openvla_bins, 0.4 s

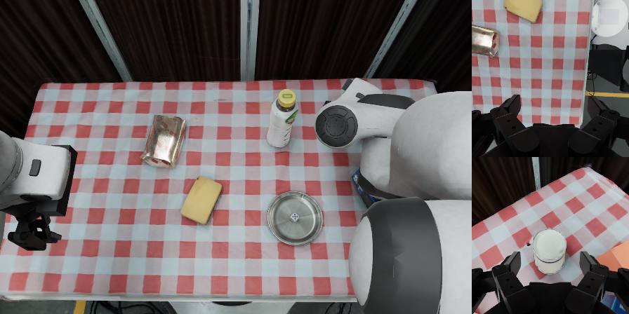R 291 -95 878, 39 -14 91, 80 54 -26, 75. L -295 89 590, 1 40 91, 0 91 -40, 85. Camera 886, -1 -39 -92

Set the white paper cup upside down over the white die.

128 128 128 128 128 129 225 128 128 128 128 128 128 255
